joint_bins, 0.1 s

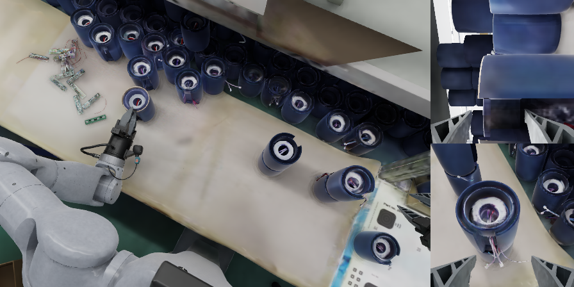R joints 38 0 -38 -90 41 20 74, 390 -355 306, 26 56 -79, 91 -42 0, 40. L joints 64 -20 17 -92 -17 21 87, 333 410 100, 99 17 1, 1 0 -100, 39. Camera 153 19 1008, 22 11 -97, 45 -89 0

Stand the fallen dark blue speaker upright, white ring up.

128 128 128 128 128 128 128 125 128 128 128 128 128 128 128 124
